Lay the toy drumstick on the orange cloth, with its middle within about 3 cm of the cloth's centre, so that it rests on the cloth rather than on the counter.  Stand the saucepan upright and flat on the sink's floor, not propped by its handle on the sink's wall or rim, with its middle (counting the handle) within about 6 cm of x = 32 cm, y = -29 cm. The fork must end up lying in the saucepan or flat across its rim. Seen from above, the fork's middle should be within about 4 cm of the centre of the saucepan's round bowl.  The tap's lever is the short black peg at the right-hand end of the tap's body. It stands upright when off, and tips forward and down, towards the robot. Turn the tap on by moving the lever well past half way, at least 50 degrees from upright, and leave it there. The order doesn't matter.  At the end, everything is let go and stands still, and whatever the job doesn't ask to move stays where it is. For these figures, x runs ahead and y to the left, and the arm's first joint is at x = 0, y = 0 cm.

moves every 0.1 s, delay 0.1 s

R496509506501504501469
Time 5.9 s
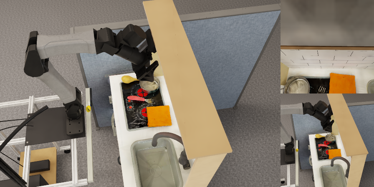C554 R511709424573567513519499402074

R492518512501508502469
R483537522503516504483
R474559527504523509505
R469572529505530511500
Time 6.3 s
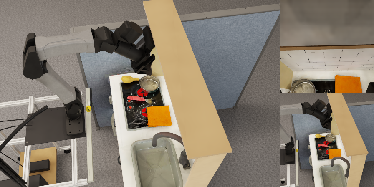C554 R508714433574566511513502401043

R469573527505535509500
R473570524505536507500
R475569521505537506500
R479560516505533504500
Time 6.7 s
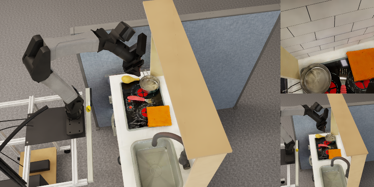C554 R498732446569572495486506401043

R482551512504529502500
R485540504502523501500
R487534500501518502500
R490526495499512502500
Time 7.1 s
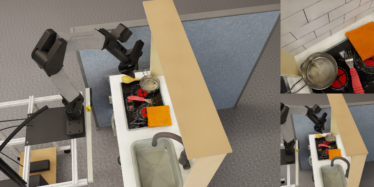C554 R496742452566573484463513408043

R491522492497507503500
R491519491496504503500
R490519491495502504500
R489520491495501504500
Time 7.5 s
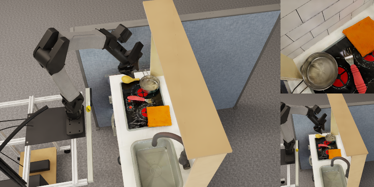C554 R496742452567572482459516410043

R489520491494501505500
R491516493495501504500
R496509496498501502500
R498503498
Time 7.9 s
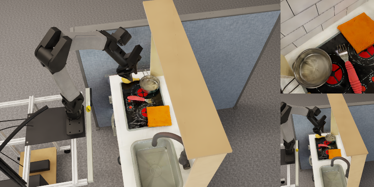C554 R493746450564574479458510410043

R499501499
hold
hold
R509504494
R518508489
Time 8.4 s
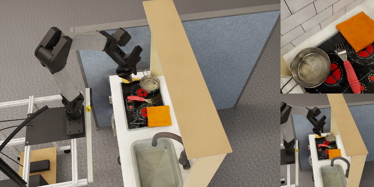C554 R494747450564574479458511410043

R528513482
R532518476497498503500
R526520479497496505500
R519520484497495505500
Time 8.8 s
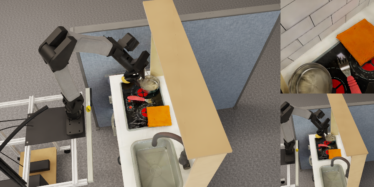C554 R505751444565572477455513412043

R511519491498494505500
R506519495499495504500
R503519497499496503500
R502519498499497503500
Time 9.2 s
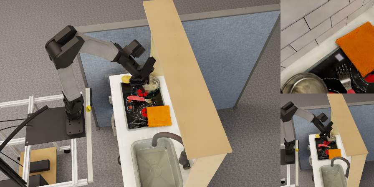C554 R508756443565573478457511410043

R502518498499498503500
R502516498
R502511498
R501506498
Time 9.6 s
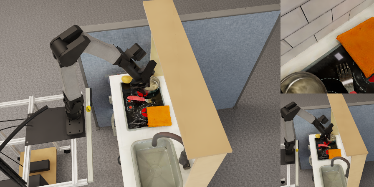C554 R509761443564574478458510410043

R501503498
R502502498
R502502498
R502501498
R501501499501499501460
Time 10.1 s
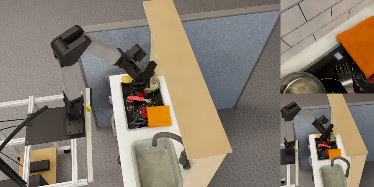C554 R509762442564574478458509410043

R500501500501499500460
R500501501500499500473
R499501500500500500494
hold
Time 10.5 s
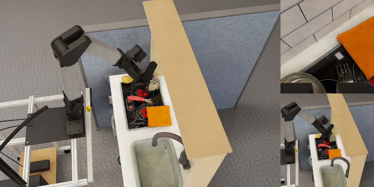C554 R509762442564574479459510410004

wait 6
R500487499
R500474499
R496466490500498500496
R499458485503496496496
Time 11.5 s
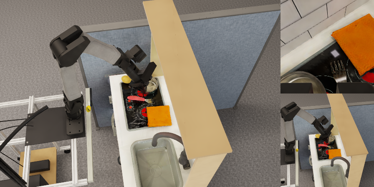C554 R504761439559577476458504409004

R493460468504493493496
R478472451503489494496
R467486439500486498496
R466489438500483499496
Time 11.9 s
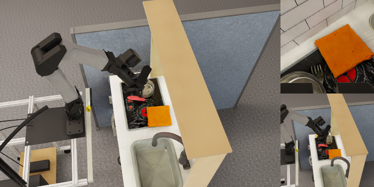C554 R498753422562576481461510409004

R474489438500481498496
R479491438500478497496
R488495437499476498496
R495497438499474497496
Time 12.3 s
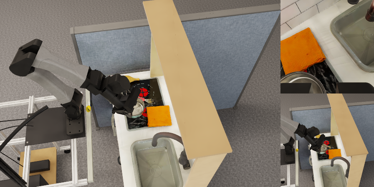C554 R489753395562577485464512407004

R507498438499473496496
R520490433497474492496
R531482425495476488496
R531482419493478488496
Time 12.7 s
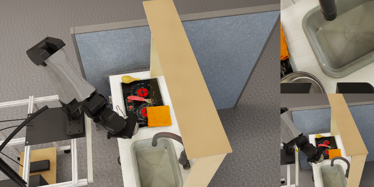C554 R488759371561579501479518404004

R528485418493480490496
R524488418493482491496
R529488426492485491496
R534488434491487492496
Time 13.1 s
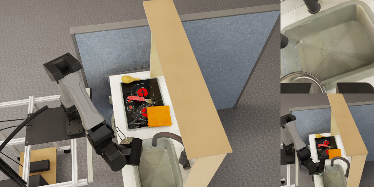C554 R492760349563577510491520402004

R547489458492490493496
R558490476494494494496
R558495490495497495496
R557498498497499497496
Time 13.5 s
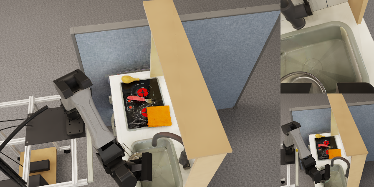C554 R506762340566575512501515401004

R541500497
R530500493498503499496
R520494489497503499496
R515490489497502498496
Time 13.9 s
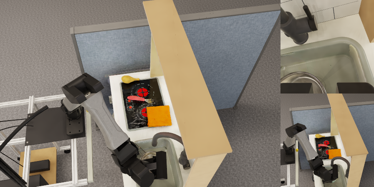C554 R514766343565575513501517401004

R514487489496502498496
R513487490496501498496
R513487490496501498496
R514487490496501497496
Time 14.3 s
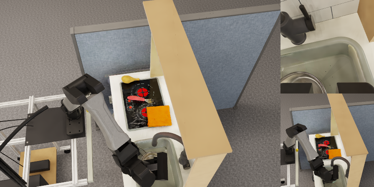C554 R515765342565575512500516401004

R511489492497501498496
R506494496
R502498498
hold
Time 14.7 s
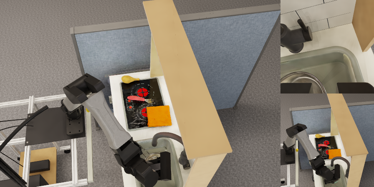C554 R518763340566574510500513401004

hold
hold
R501509501
R502519502
R501530505
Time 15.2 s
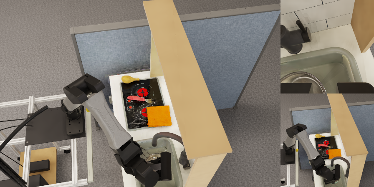C554 R520763338568573508500511401004

R497538510503500502496
R493539513504500503496
R491537513505500504496
R492529511504500504496
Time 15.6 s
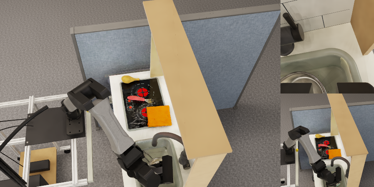C554 R521772338568573508500511401004

R493523509503500503496
R493517509503500502496
R492514509503500502496
R491512510503500503496
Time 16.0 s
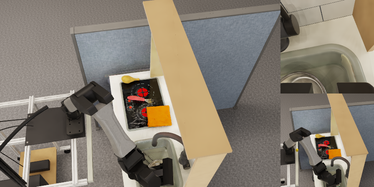C554 R522775338568573508500511401004

R491512510503500503496
R491512510503500503496
R491512510503500503496
R493509509503499502525
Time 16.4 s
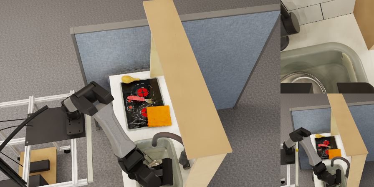C554 R520777340567574509500513401006

R496505505502499501525
R498502502501500500520
R498501502
R499501502
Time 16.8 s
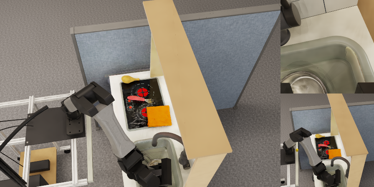C554 R519778341566574510499514401029

hold
R501498499
hold
hold
hold
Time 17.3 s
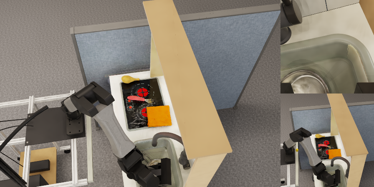C554 R519778341566574510500514401029

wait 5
R501487497
R501475496
R502461493
R509445485495500496500
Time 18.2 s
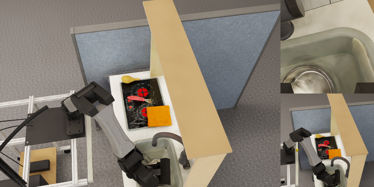C554 R516779345562577515499520402029

R500433482492499495500
R487431484491499495500
R465434492490499497500
R451438499489499498500
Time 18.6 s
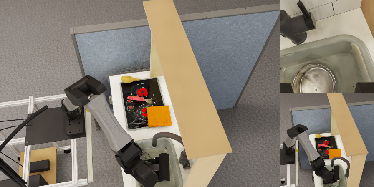C554 R512762343563577513498518402029

R452452527490499499500
R462465547490499499500
R474479565491499500500
R484485574492500500500
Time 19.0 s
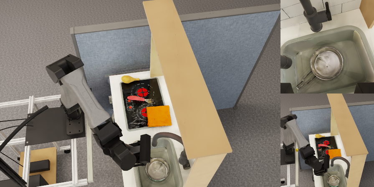C554 R497750356564577507499510401029

R487489577494503500500
R486490576495506500500
R483492574496507500500
R482494572496508501500
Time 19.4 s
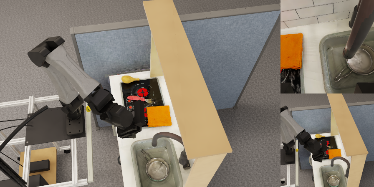C554 R493746388565576506505503400029

R479497569497509501537
R476500568497511502537
R473502565498512502523
R473502562498513500500
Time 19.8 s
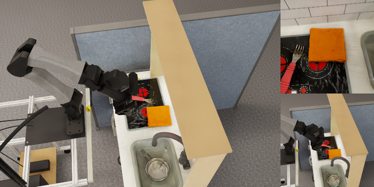C554 R486746414563577508511502401067

R475502559498514499500
R477501559499514498500
R481499557499515497500
R488492560501515494500
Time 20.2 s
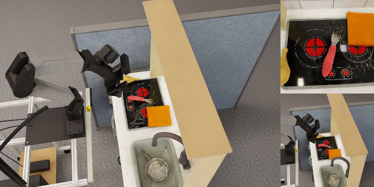C554 R473750437557582504514496401066

R497485556504514490500
R500484551505512490500
R502486535505511492500
R503487527505508493500
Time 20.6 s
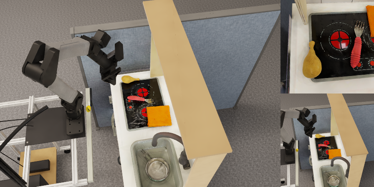C554 R469750454561580500507495400066

R505488515504506495500
R505489509503504496500
R505489506502503496500
R505489505501501496500
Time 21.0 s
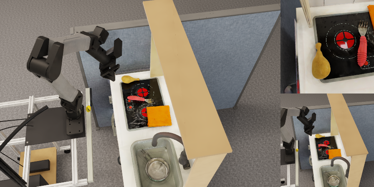C554 R469749456562579499503496400066

R505489505501501497500
R505489505501500497500
R504492505501500497500
R502496502
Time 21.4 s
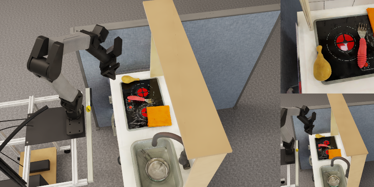C554 R470747457563577499502497400066

R501498500
hold
hold
hold
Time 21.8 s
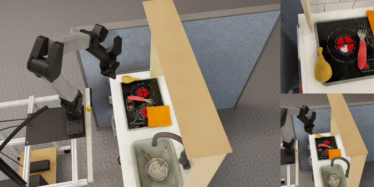C554 R471747457564577499502497400066

R512507501501495496500
R524514502501490492500
R528526494497487490500
R525537481490485492500
R515539481488487496500
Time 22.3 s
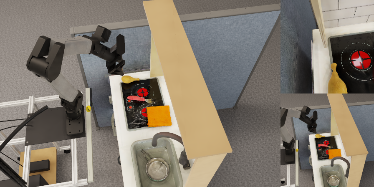C554 R484750464576564514512508401066

R506541483487489500500
R499539485489492503500
R498535487492495504500
R496527487494497504500
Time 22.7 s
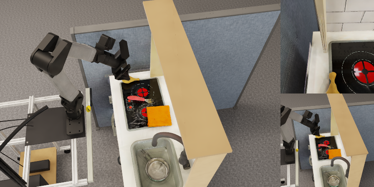C554 R486757463576563515518502402066

R494521487494498504500
R493516487495498504500
R494514488496499504500
R494514489496499504500
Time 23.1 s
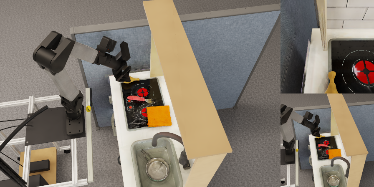C554 R486758463576564515519501402066

R494514489497499503500
R494512490497499503464
R496507494498499502464
R499502498499499501479
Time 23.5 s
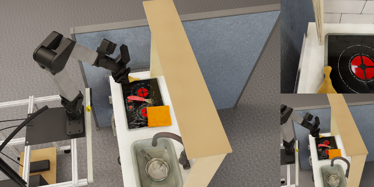C554 R485761460574566513519498402039

R499501499500500501492
R499501500500500500492
R499501500500500500492
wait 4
R498488498
R498475496
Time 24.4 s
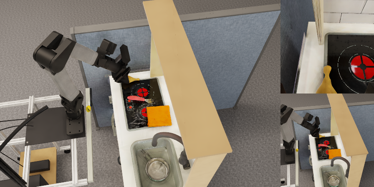C554 R485762459574566513519497402038

R503460488501501500490
R515445488505502497490
R532449476508505494490
R542462464508506492490
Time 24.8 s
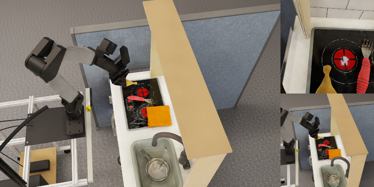C554 R485754449571570507515495401038

R542480448504506495490
R538492440501504497490
R531500438499502499490
R529501442499500499490
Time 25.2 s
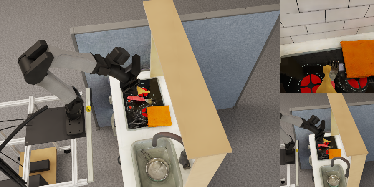C554 R500751428574567499499500400038

R525501453499498499490
R521503461498497501490
R517499476499496500490
R517493484499497498490
